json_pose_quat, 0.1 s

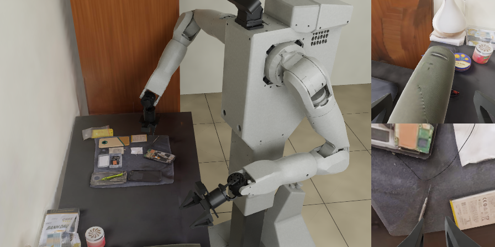R 305 -518 60, 0 1 -100, 83 -55 0, 23. L 439 246 245, 92 -1 -38, -2 -100 -1, 89. Base. Camera 847 1132 1306, -34 -75 -56, -91 41 0
{"right": {"position": [0.305, -0.518, 0.060], "rotation": [0.004, -0.882, -0.472, -0.003], "gripper": 0.023}, "left": {"position": [0.439, 0.246, 0.245], "rotation": [0.001, -0.831, 0.011, -0.556], "gripper": 0.089}, "base": [0.000, 0.000, 0.000]}

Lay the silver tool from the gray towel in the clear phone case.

{"right": {"position": [0.295, -0.522, 0.058], "rotation": [0.003, -0.911, -0.412, -0.009], "gripper": 0.024}, "left": {"rotation": [0.001, -0.830, 0.011, -0.557]}}
